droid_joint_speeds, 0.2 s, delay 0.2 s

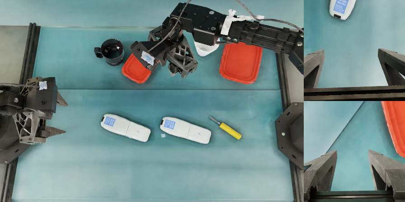R joints -26 24 -8 11 75 -68, 174 -35 110, -17 7 -98, 77 63 -9, 39. L joints 2 -44 56 0 50 0, 10 240 157, 2 -46 -89, -100 -4 1, 66. Camera -144 7 835, 29 1 -96, 2 -100 0

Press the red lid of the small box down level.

[0.07, -0.53, 0.66, -0.13, -0.24, 0.72, 0.40, 0.00, 0.00, 0.00, 0.00, 0.00, 0.00, 0.01]
